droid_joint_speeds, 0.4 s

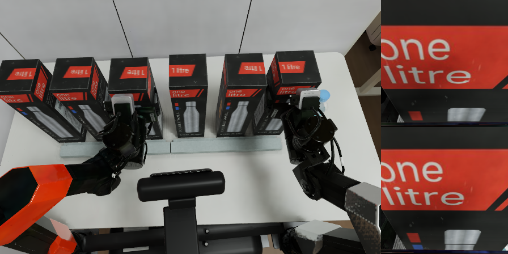R joints 20 77 -26 -53 -19 -1, 349 -273 228, 100 0 -4, 0 -100 0, 94. L joints -54 97 -43 -58 52 2, 348 110 229, 100 0 -5, 0 -100 1, 94. Camera -2 -32 790, 41 1 -91, -2 -100 -2

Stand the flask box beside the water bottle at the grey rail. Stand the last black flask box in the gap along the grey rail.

[0.08, -0.14, 0.11, 0.03, -0.08, 0.00, 0.00, -0.10, -0.05, 0.11, -0.07, 0.10, 0.01, 0.00]
